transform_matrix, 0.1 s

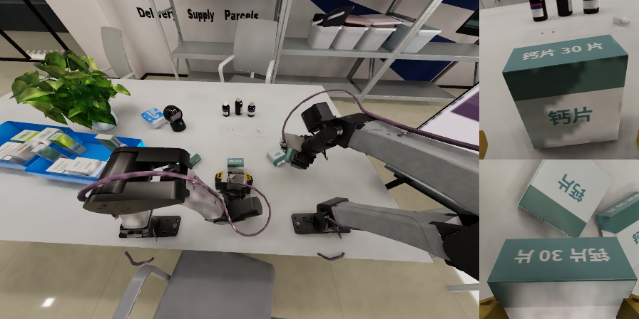R 238 -250 113, 37 4 -93, 86 -40 33, 63. L 191 10 39, 99 -1 -17, -3 -99 -10, 94. Camera -89 -3 547, 58 -2 -82, -2 -100 1
right matrix: 0.357 0.856 0.375 0.238 0.916 -0.400 0.040 -0.250 0.184 0.329 -0.926 0.113; gripper: 0.063
left matrix: 0.166 -0.031 0.986 0.191 -0.107 -0.994 -0.013 0.010 0.980 -0.103 -0.168 0.039; gripper: 0.094

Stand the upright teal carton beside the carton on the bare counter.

right matrix: 0.492 0.596 0.634 0.241 0.688 -0.713 0.137 -0.207 0.534 0.368 -0.761 0.141; gripper: 0.056
left matrix: 0.380 -0.124 0.917 0.182 -0.225 -0.974 -0.039 0.036 0.897 -0.192 -0.398 0.070
